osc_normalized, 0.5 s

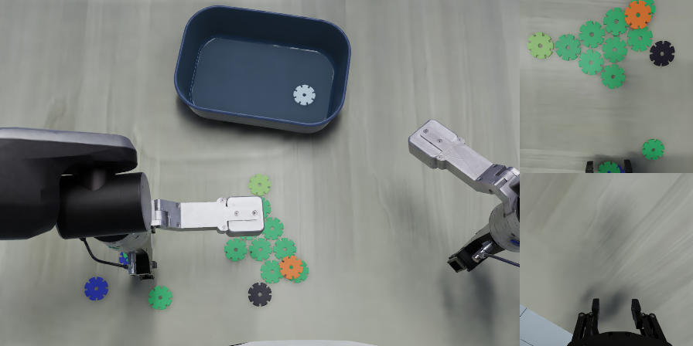R 274 -268 78, 0 0 -100, 64 -77 0, 42. L 284 158 37, 1 1 -100, -100 -9 -1, 40. Camera 149 2 858, 28 0 -96, -1 -100 -1

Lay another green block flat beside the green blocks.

[0.000, 0.000, 0.000, 0.000, 0.000, 0.000, -0.23, 0.005, 0.107, -0.023, 0.003, 0.006, -0.029, -0.14]
